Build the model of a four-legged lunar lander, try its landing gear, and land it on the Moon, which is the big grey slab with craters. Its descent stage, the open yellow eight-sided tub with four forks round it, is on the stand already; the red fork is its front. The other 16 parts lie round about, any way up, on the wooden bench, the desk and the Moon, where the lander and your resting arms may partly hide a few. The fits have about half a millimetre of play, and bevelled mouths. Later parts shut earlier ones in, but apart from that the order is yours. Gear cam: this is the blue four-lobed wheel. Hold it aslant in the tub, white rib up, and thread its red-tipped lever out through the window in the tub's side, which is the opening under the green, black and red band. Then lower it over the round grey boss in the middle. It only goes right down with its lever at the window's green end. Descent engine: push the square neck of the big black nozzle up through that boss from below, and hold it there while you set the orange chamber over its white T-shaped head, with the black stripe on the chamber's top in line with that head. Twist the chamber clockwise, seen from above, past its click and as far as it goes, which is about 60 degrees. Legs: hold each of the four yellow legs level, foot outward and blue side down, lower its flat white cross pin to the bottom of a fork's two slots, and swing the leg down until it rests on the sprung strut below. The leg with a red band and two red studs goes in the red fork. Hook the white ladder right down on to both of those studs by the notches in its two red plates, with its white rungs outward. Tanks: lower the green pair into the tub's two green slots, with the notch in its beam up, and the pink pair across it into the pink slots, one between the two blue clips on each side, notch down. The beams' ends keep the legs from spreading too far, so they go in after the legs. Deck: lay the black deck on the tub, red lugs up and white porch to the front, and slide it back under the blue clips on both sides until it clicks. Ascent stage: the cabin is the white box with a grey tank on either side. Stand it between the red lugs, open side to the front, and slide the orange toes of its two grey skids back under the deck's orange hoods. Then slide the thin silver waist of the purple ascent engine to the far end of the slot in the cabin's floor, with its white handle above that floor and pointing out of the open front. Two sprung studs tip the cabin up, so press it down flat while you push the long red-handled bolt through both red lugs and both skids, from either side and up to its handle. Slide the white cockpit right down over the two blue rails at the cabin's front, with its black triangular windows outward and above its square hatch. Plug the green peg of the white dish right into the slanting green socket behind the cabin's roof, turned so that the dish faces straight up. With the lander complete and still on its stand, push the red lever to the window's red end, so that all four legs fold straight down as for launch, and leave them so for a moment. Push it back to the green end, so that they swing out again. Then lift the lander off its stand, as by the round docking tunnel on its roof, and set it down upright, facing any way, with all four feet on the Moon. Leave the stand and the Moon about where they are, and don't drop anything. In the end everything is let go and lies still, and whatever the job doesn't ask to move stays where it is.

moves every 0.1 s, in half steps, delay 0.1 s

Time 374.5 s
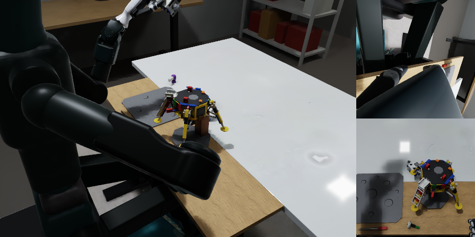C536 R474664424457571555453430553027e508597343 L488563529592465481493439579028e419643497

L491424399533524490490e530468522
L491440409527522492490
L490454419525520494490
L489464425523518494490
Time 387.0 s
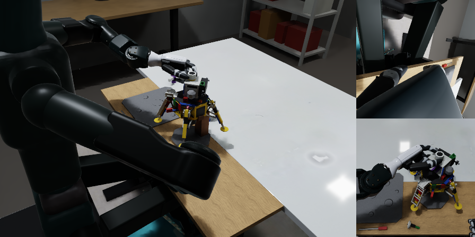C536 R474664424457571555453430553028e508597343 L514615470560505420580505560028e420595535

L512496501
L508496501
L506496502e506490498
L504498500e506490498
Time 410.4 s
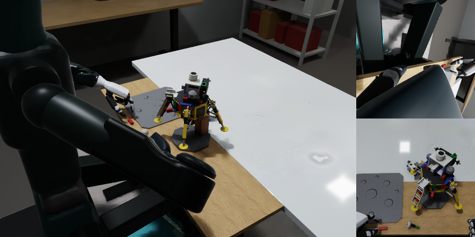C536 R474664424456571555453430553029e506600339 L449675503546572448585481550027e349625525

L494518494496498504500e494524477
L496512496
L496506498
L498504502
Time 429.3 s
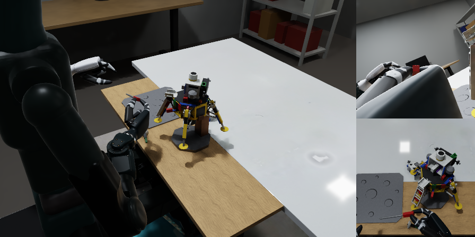C536 R465636472492452587584544532011e468656361 L439631501592530476538424553034e323633490

R461490571503480516496
R461484569503480516496 Le503508490
R461482565505480512496 Le503508490
R473486544503488508496
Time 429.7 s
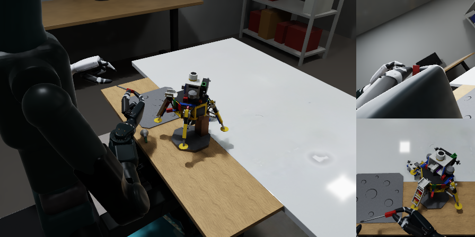C536 R458635484486449585574552543011e468657373 L439630502593529477537424553034e323634489

R477486534502490506496
R478486532502490506496
R480488531500490506496
R482490525500490506496
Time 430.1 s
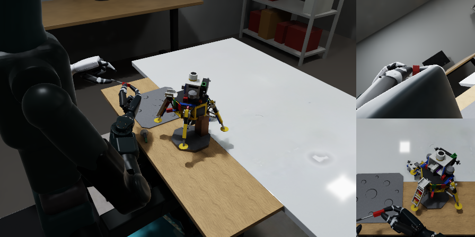C536 R454633491482447583568554549011e469657380 L439630502593529477537424553034e324634489

R486490521500492504496
R489494517500494504496
R489496515
R489496513500496504496
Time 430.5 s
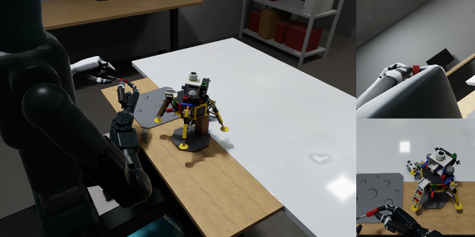C536 R452631495480446582565555553011e469656385 L439630502593529477537424553034e324634489

R489496513500494504496
R491496513500494502496
R495498508
R498500504
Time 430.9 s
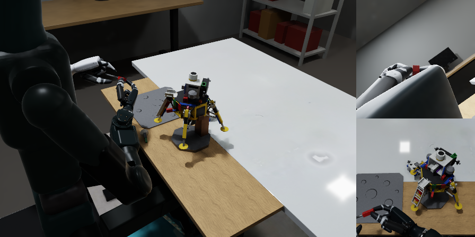C536 R450630497478445581562556555011e469656387 L439630502593529477537424553034e324634489

hold
hold
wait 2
L506500498502500500500
L512500497506502502500
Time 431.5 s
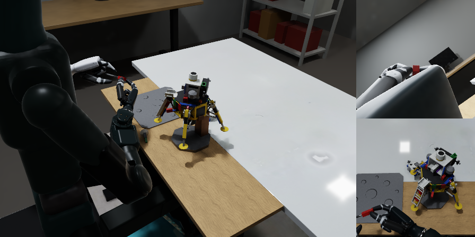C536 R450630497478445581562556555011e469656387 L439630502593530477538424554034e324635489

L516498495508502503500
L514494497508502503500
L514496497
L516498497
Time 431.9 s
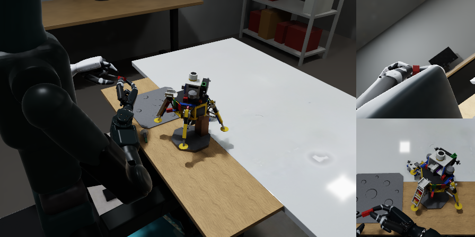C536 R450630497478446581562556555011e469656387 L441631501592532476540424551034e326636490

L516500497504500500500
L514500497
L514500497
L516502497
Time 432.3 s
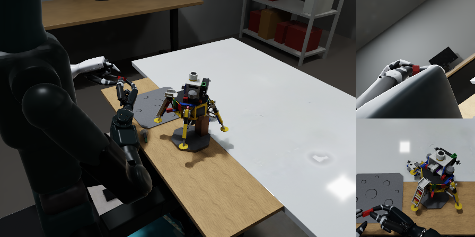C536 R450630497478446581562556555011e469656387 L444631500591534476541423550034e328638491

L516502497e521520491
L512500499e515516489
L506498500
hold
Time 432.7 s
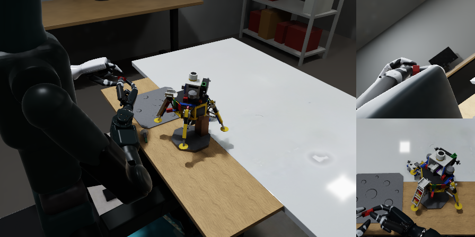C536 R450630497478446581562557555011e469656387 L446631499591533476541423550034e331640489

hold
hold
L502500502504500500462
L500500502502500500462
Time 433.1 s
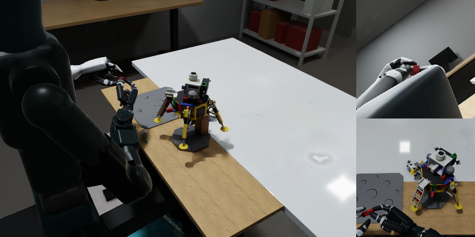C536 R450630497478446581562557555011e469656387 L446631499591533477540423549023e331641489

L500500502500500500493
hold
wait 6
R500500500500500500537 L481520491500504506495
R500500500500500502537 L461540479499510512495
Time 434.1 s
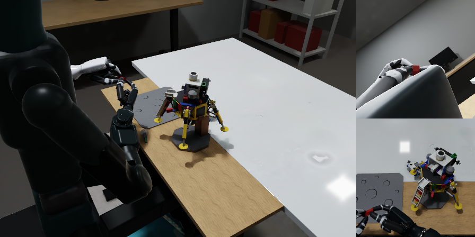C536 R450630497478446581562557555014e469656387 L446632499591533476541423549011e330640489

R500500500500500502520 L448556472497514516495
R500500500500500500506 L459540479497510512495
L455536479495508514495
L448536470493512514495
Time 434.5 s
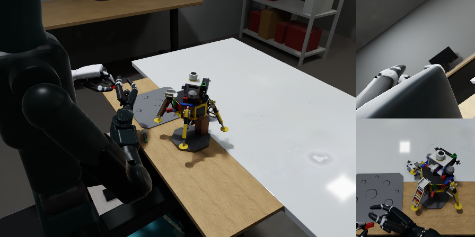C536 R450630498478446581561557555034e469656387 L438640496587540470550427546011e323634488

L440542468493514516495
L455532479493510512495e464446521
R503512484 L477516488496504506495e482460529
R506526466e509502463 L490506493
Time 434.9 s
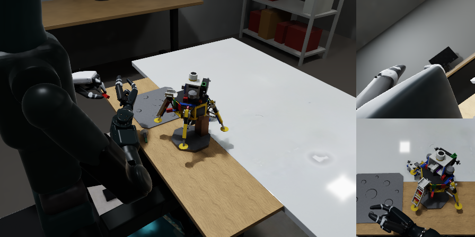C536 R450630497478445581561557555034e469655387 L430645491581545463558432545011e317626489

R489534457492490497500e519496455 L496502494
R469538456486480493500
R459536459481476491500 Le499488516
R462536465479478488500 Le499486520
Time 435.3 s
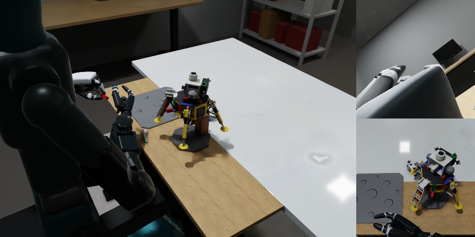C536 R445636491469451581557559558034e472655381 L429646491581545462559433545011e316624492

R478522476487484491500
R490520479486490493500e546472495
R492524477486490493500e550468496
R499518480489492489500
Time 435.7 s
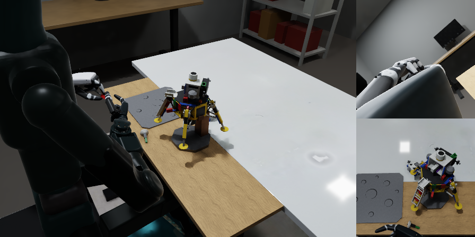C536 R437642485456463582552564557034e479651378 L429646490580545461559433545011e316622494

R507512484491496491500
R501514486492496493500
R501514488492496495500e536472505 Le501492514
R501510492494498498500e537470511 Le501492514
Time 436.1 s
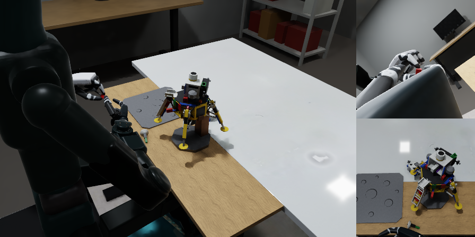C536 R437645483453468582552565555034e483648378 L429646491581545462559433546011e316622494

R506500500498498494500
R504502502496498494500
R496510500492498495500
R496508498494498496500e525476520
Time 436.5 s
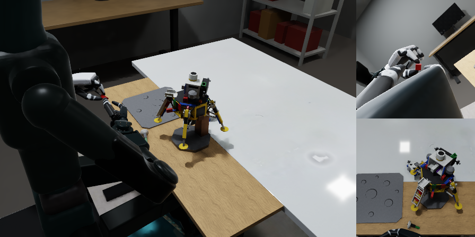C536 R436646482450472582553566554034e488644380 L429647491580546462559433545011e316621495

R498502500e523478516
R506494502
R508496503
R506498500
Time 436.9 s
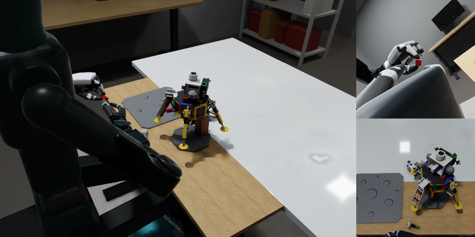C536 R435647482448475582552566553034e490642382 L429646491580545462559433545011e316621496

R506498500
R504498500
hold
hold
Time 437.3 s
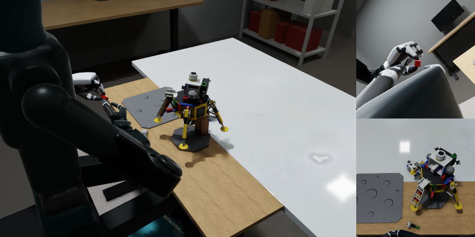C536 R436647482449475582553566553034e490642382 L429646491580545462559433545011e316621496

hold
R498500506
R495500510
R491500513
R489500515500502500500
R487500517e502492528
R487500515e506490531
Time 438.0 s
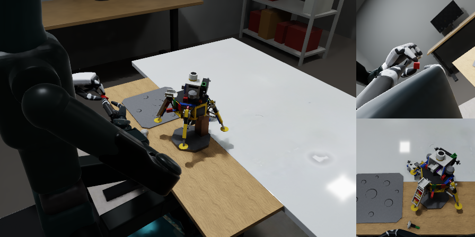C536 R435647484451475583554566552034e490642385 L429646491580545462559433545011e316621496

R489494517
R491492517
R487496517
R489496515
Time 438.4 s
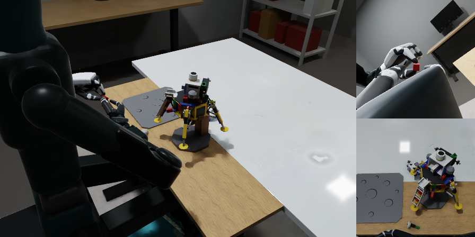C536 R433646486450475583554566552034e490641388 L429646491580545462559433545011e316621496

R491498509
R494500506e503494512
R498504504e503494510
hold
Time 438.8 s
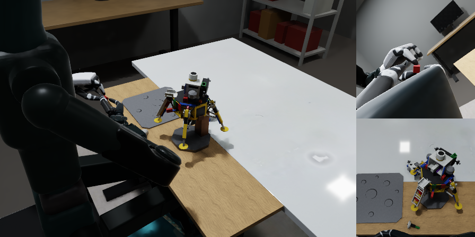C536 R433646488450475583554566552034e490640390 L429646491580545462559433545011e316621496

hold
hold
hold
R498500500502500502462
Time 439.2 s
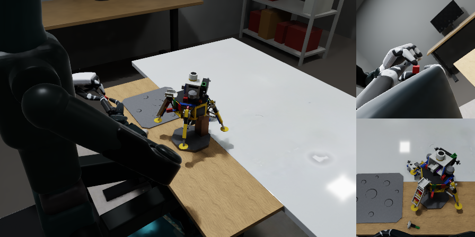C536 R433646488450475583554566552034e490640391 L429646491580545462559433545011e316621496

R498500500502500500462
R498500500500500500492
hold
hold
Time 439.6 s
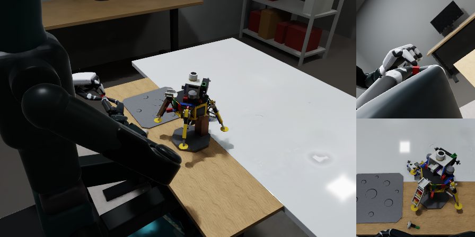C536 R433646488451474583554566553011e490640390 L429646491580545462559433545011e316621496

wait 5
R517486483510508505496 L500500500500500500529
R539470467520518507496 L500500500500500500529
R539474465515518509496 L500502502500500500515
R551476462514520507496 L500506504500500502505
R561468458518524505496 L500506502
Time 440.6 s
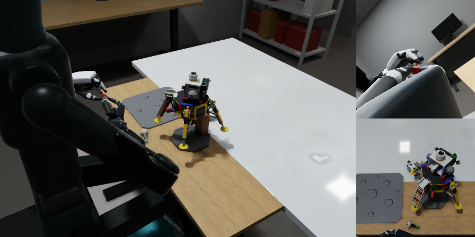C536 R436643483457466584556563554011e489643383 L429644490581543461558432544025e316621496

R565466457520524505496 L498506502
R564470455516524501495 L487502507
R572474451514528497495 L477494510
R576478451514530497495e480510422 L473488512
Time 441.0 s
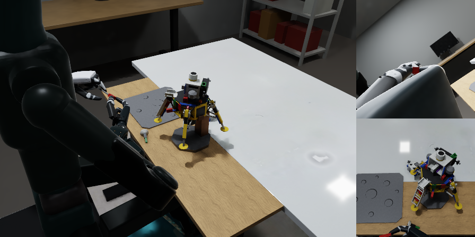C536 R444637475468455584563557554011e487645373 L428645492581544462558432545027e316620496

R574486449511528493495e476508420 L494494504502500500500
R564496443507526492495 L516496499
R554500442505524492495 L528494500502498496500e517522509
R558498442503526488495 L551494494
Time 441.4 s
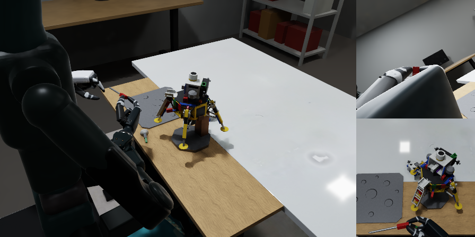C536 R457632467480449584575547547011e484646360 L427646493580547463560434545027e315619497

R558496442501526486495 L569498485
R554496448501522488495e481490434 L574490481501500492500
R552498448499520486495e479490434 L576482480501500492500
R548504445495522484495 L580478476499502492500
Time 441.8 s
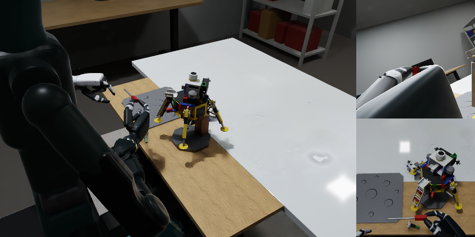C536 R467629457489447584586538535011e482644350 L438649492580549465560435545027e323629498

R544506449493520483495 L576476478499504490500
R548504451493520483495 L574470475499504490500
R552502450493520481495 L576468472499504492500e581564484
R548502453493520481495 L572466471499504492500e580560480
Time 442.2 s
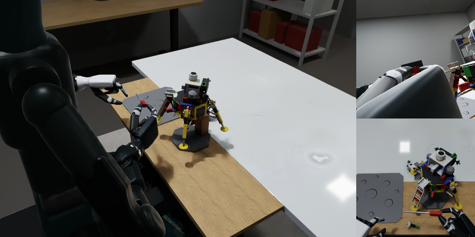C536 R475629449493450586593528523011e480641341 L451649488579549464561435546027e335639498

R552502450490522479495e488476449 L545468481499502490500
R556502446488522477495e484472445 L519474491501502490500
R541506457489516485495 L506484496500502494500
R541508457487516485495 L502488498
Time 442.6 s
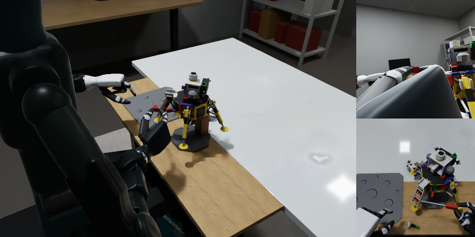C536 R485628440499455589599515509011e479636332 L458646486580547462560434545027e344646496

R548502453487520481495 L502488496e503508484
R545500457489518483495 L502488496e503510482
R537502465491514487495e486482469 L502492498
R534500468491512489495e484488473
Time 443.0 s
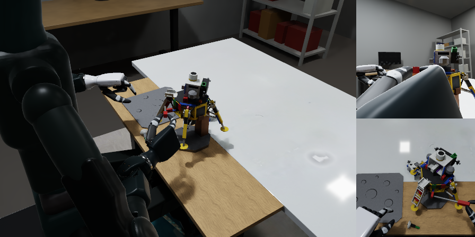C536 R493628433505460592600505497011e478632327 L458645485581545462559433545027e344647495

R526506474490510493496
R518508477492508493496
R517502481494506494496
R515500485496506496496
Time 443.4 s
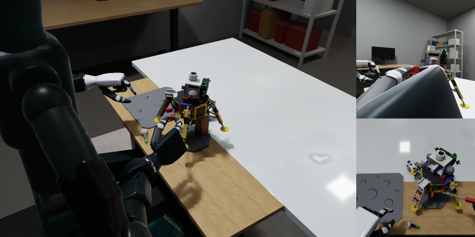C536 R497628430508464593600499491011e476630323 L458645485581545462559433545027e344647494

R515504491496506496496e488502493
R514508497496504496496e488510499
R512514503
R510514505498504498496
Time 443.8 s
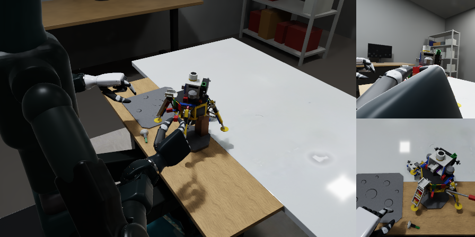C536 R500629428510465593599496488011e475630322 L458645485581545462559433545027e345647494

R506506502
hold
R504498498
R504498496
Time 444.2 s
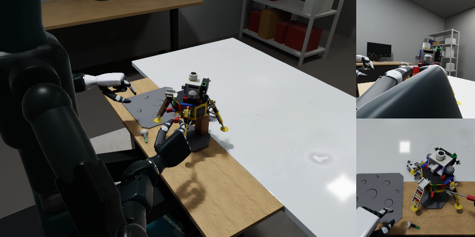C536 R500630429511465593599495487011e474632323 L458645485581545462559433545027e344646495

R504498496
R504500498
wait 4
R488496505502496502496 L482490523506500494511
R475494512504494502496 L467480546513500491511
R467494516506492502496 L455480561515498491507
R452488525510488507496 L454476559513500491500
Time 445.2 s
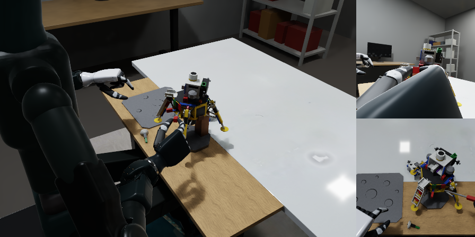C536 R498629430509465593599495488011e474633324 L455641490583542464555427541033e340643497

R442482532511486509496 L452470553513502489500
R435480535513486509496 L452468551515502489500
R437478541517486513496e471550538 L455464545513504491500
R438478548519486515496e468556548 L455456541511506491500
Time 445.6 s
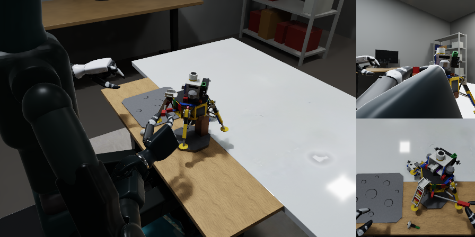C536 R488627435504459591600500496011e472638328 L446634499586538466548419533033e331633502

R440476550521486518496 L457452539511508489500
R446480558521486520496 L472466526509506493500e477432544
R451480567520484522496 L489476515504504494500e489446543
R459482563519486519496 L496484506504504496500
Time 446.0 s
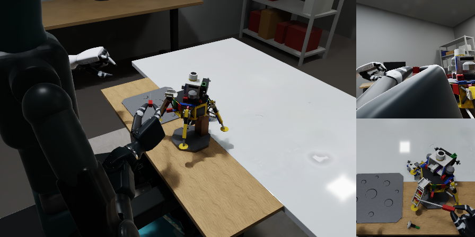C536 R478624444502449586599511504011e467647337 L440625504587533464543413525033e325623508

R463484565515484517496 L500492506
R461488571515482517496 L500496504e501478520
R460486573515482517496 L500498504e500474522
R459490573511480517496
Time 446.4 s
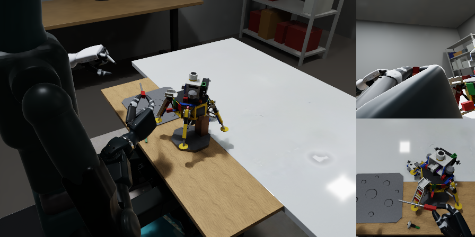C536 R472623456501442582596522514011e465654350 L439624505587532464542413524033e325618512

R457490571509480515496e481524573
R459492571509482513496e479522573 L502496502
R459498571505482514496
R457500571503482512496 Le503482516
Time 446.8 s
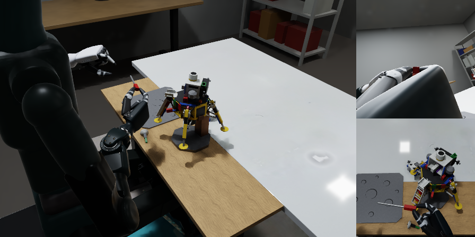C536 R466624469497440580592530526011e462658363 L439624505587533463543413523034e325616513

R455498571501482508496 Le503480516
R457502571499480508496
R457502571498480506496
R461500565496484504496
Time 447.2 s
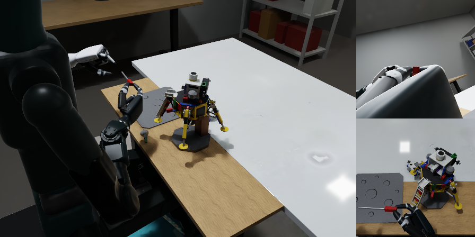C536 R459626482492441580586536535011e461660374 L439624505587533463543413523034e325615515

R469496546498488502496
R471488536502488502496
R473490534500488504496
R476490532500490502496
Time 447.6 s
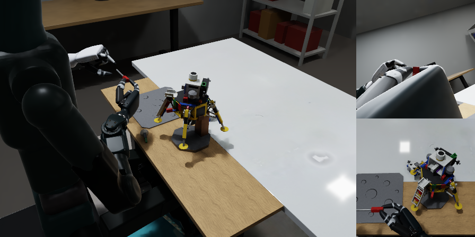C536 R454627491488442581583539540011e462659383 L439624505587533463543413523034e325614515

R478488528500492502496 Le501488510
R480490525500492502496 Le501488510
R481490519502492502496
R483494517500492502496
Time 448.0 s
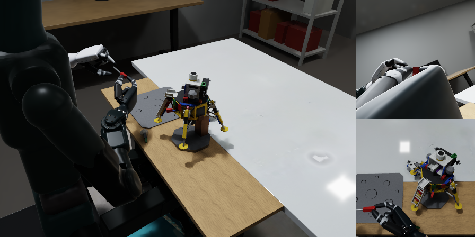C536 R451626496485443581581540543011e462659387 L439624505587533464543413523034e325613516

R485494515500494502496
R485494515500494500496
R485494515500494500496
R487496509
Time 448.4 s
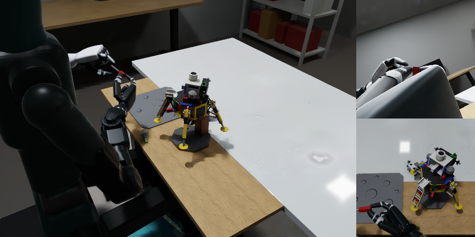C536 R450626498484443581580540544011e462658390 L439624505587533464543413524034e325613516

R490496505
R492498503
R492498501
R494498502
R494498502
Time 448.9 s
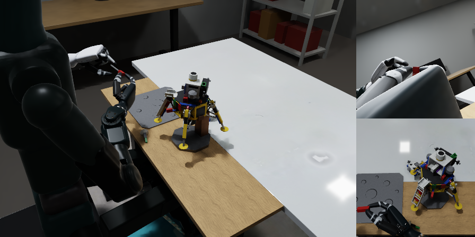C536 R449625499483443581580540545011e462658391 L439624505587533464543413524034e325613517

R496498502
R496498500
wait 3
L504502498
L510504495498502500500
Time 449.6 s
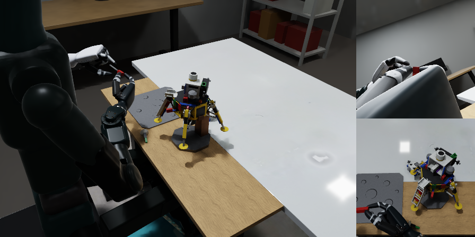C536 R449625499482443580579540546011e462658391 L439624505587533464543413524034e326613517

L512506495
L514508495
L514510495498502500500
L515510493
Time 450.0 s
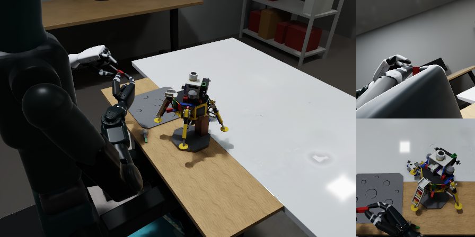C536 R449625499482443580579540546011e462658391 L441624504587531462542412524034e327615517

L510508497
L510506495
L512508495
L513508493
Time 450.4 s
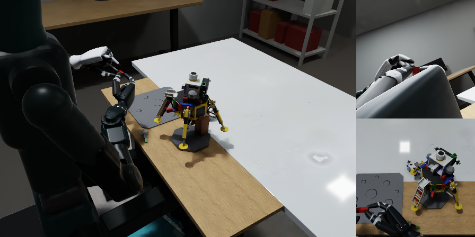C536 R449625499482443580579540546011e462658391 L443625504587531461542413524034e329617517

L513508493
L508506495
L504504498
L502504500
